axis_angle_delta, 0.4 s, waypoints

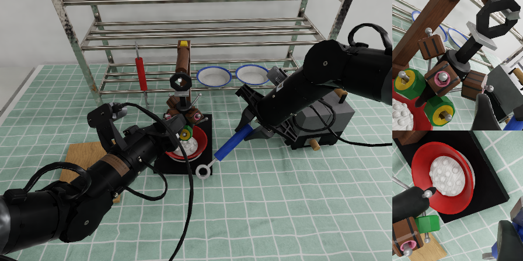R 354 -82 152, 25 42 -88, -55 -69 -48, 20. L 330 68 202, 83 -54 -15, -36 -72 59, 38. Camera 0 29 528, 69 -2 -72, -3 -100 -1

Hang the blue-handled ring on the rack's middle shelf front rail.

right position: -0.2 2.3 2.3; rotation: -0.28 -0.53 0.80 28.1; gripper: 0.0
left position: -1.9 -4.1 -1.8; rotation: 0.56 -0.57 -0.61 28.0; gripper: 3.8
